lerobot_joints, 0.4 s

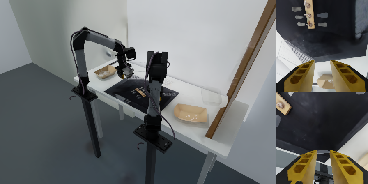R joints 34 97 61 -56 1 1, 231 -152 48, -2 -2 -100, 55 -84 1, 30. L joints -34 93 66 -56 -4 71, 264 146 93, 16 -1 -99, -95 27 -15, 36. Camera -539 -682 777, 61 54 -58, 66 -75 -1
{"right_j1.pos": 34.2, "right_j2.pos": 97.3, "right_j3.pos": 61.3, "right_j4.pos": -55.9, "right_j5.pos": 0.7, "right_j6.pos": 1.4, "right_grip.pos": 31, "left_j1.pos": -34.4, "left_j2.pos": 92.6, "left_j3.pos": 66.0, "left_j4.pos": -55.9, "left_j5.pos": -3.8, "left_j6.pos": 71.5, "left_grip.pos": 38}

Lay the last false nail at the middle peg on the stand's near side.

{"right_j1.pos": 42.9, "right_j2.pos": 99.6, "right_j3.pos": 71.0, "right_j4.pos": -59.8, "right_j5.pos": 3.5, "right_j6.pos": -0.5, "right_grip.pos": 28, "left_j1.pos": -23.4, "left_j2.pos": 87.2, "left_j3.pos": 62.9, "left_j4.pos": -60.1, "left_j5.pos": -0.6, "left_j6.pos": 84.3, "left_grip.pos": 37}
